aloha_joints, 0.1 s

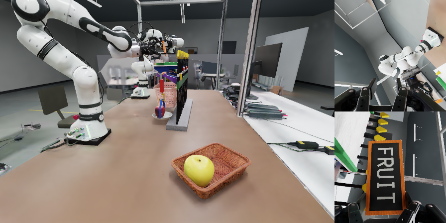R joints 35 -45 11 -156 -143 151 53, 372 -186 529, 89 45 8, -16 13 98, 74. L joints -72 -30 42 -132 -65 96 -130, 252 153 580, -56 -82 -9, 50 -24 -83, 43. Camera 556 -1301 454, -14 94 -32, 99 14 0
[-1.255, -0.527, 0.726, -2.297, -1.127, 1.676, -2.269, 0.49, 0.611, -0.786, 0.197, -2.726, -2.497, 2.631, 0.927, 0.84]

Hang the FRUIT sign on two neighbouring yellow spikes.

[-1.255, -0.528, 0.726, -2.297, -1.127, 1.676, -2.269, 0.50, 0.597, -0.788, 0.126, -2.748, -2.525, 2.637, 0.969, 0.39]
